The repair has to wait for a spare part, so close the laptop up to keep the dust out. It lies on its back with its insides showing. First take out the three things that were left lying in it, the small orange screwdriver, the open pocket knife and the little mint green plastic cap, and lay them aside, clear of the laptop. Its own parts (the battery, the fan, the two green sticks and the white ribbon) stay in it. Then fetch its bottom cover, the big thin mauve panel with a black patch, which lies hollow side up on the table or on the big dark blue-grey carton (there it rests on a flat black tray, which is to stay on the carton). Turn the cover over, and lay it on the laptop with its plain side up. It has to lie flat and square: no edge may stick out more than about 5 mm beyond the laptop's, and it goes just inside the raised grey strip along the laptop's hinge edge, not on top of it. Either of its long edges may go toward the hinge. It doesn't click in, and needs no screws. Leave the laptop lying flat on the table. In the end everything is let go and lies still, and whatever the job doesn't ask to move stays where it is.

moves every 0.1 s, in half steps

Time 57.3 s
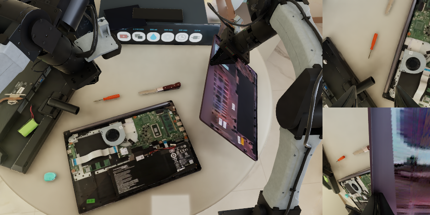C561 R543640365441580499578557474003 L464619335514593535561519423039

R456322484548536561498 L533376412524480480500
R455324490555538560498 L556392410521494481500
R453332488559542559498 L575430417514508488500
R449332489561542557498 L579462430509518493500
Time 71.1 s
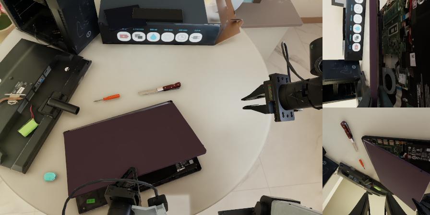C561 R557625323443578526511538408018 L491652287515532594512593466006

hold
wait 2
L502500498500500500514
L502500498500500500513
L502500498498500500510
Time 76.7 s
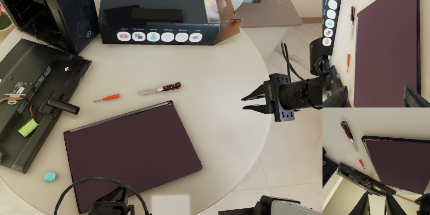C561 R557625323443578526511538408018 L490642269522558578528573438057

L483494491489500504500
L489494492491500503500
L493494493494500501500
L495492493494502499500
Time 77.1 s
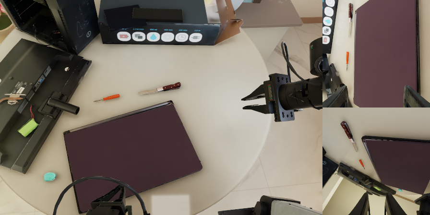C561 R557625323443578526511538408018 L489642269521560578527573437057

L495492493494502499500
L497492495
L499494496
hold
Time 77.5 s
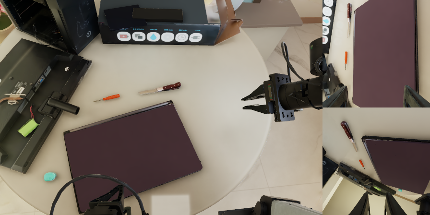C561 R557625323443578526511538408018 L488641268521561576527571435057

hold
hold
hold
hold
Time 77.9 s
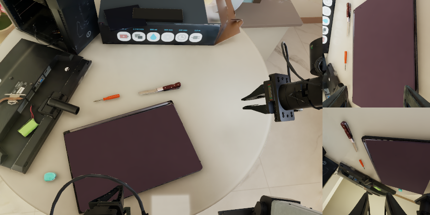C561 R557625323443578526511538408018 L488641268521562576527571435057

hold
hold
hold
hold
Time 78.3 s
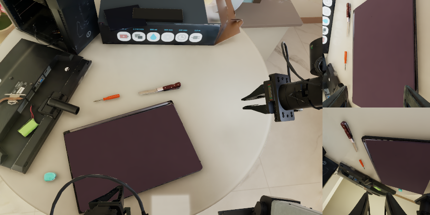C561 R557625323443578526511538408018 L488641268521562576527571435057

hold
hold
hold
hold
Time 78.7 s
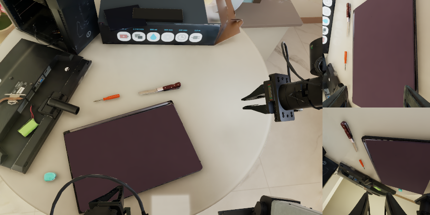C561 R557625323443578526511538408018 L488641268521562576527571435057

hold
hold
hold
hold
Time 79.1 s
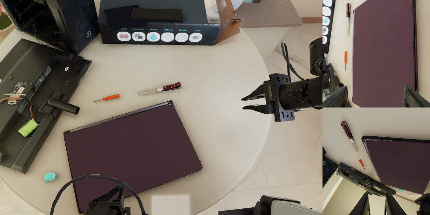C561 R557625323443578526511538408018 L488641268521562576526571435057

done
